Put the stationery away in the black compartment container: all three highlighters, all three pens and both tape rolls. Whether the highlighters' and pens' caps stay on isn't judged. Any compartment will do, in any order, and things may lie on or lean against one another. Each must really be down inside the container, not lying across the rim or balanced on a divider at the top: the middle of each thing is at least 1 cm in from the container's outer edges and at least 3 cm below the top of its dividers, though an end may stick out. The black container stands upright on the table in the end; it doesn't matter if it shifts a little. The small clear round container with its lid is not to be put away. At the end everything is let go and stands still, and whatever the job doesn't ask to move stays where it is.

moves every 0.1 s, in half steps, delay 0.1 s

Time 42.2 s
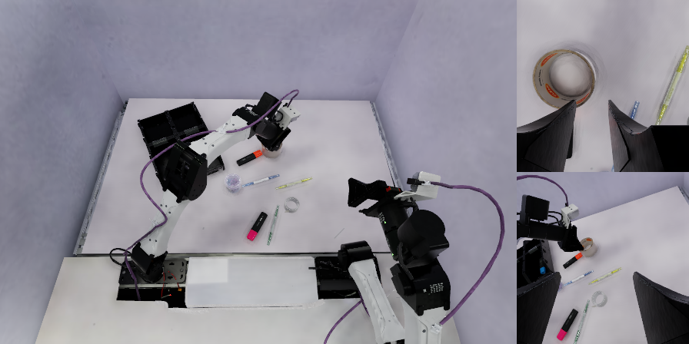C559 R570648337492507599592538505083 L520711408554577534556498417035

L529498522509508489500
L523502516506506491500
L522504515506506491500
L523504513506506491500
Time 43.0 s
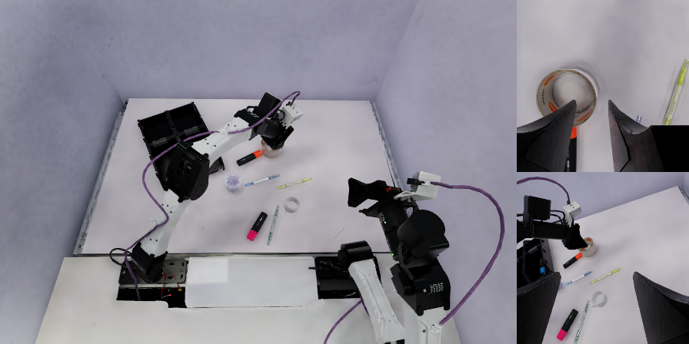C559 R570648337492507599592538505083 L524712411559572536553499415035

L501494502
L500494500
L498494501
L498494501
L498494501
L498494501
L498494501
L498494501
L498494501
L498494501
L500496500
L498496501
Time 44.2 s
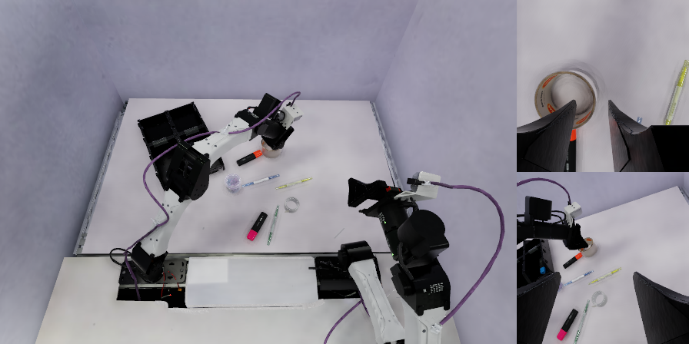C559 R570648337492507599592538505083 L524712411559572536553499415035

hold
hold
hold
L497520499
L497542499
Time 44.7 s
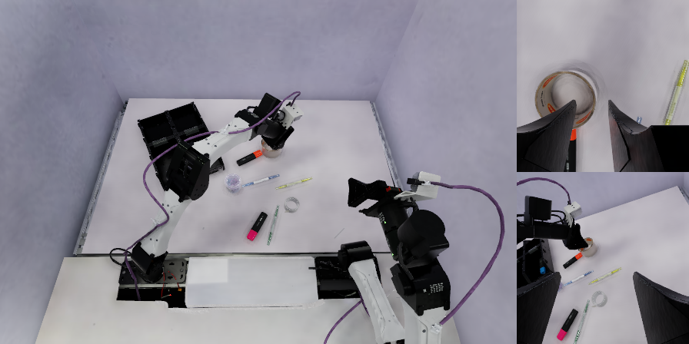C559 R570648337492507599592538505083 L524712411559572536553499415035

L497560499
L496572498
L498556501
L502544506
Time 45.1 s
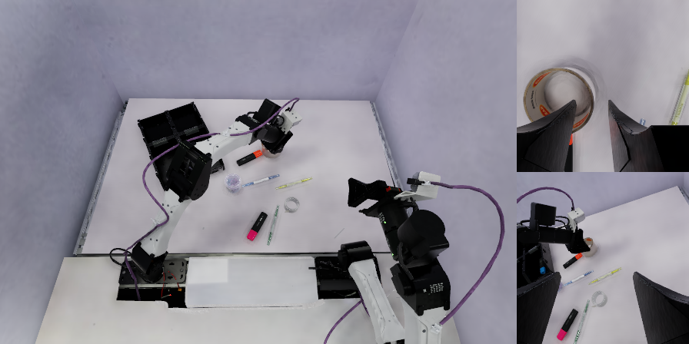C559 R570648337492507599592538505083 L523718411559573535553499415035

L502534506
L499530503
L496532498
L495534496
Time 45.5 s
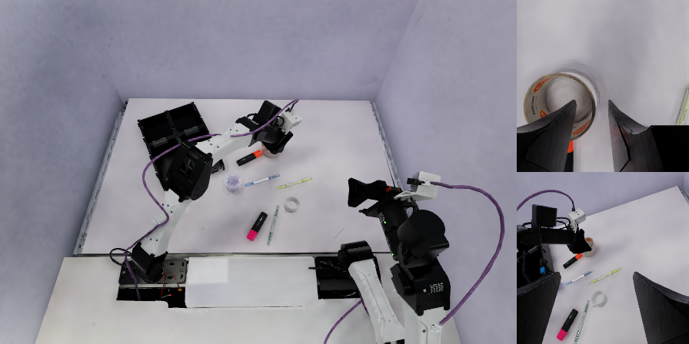C559 R570648337492507599592538505083 L524719412560571537553500415035

L494536494
L494534494
L494530494
L496522498
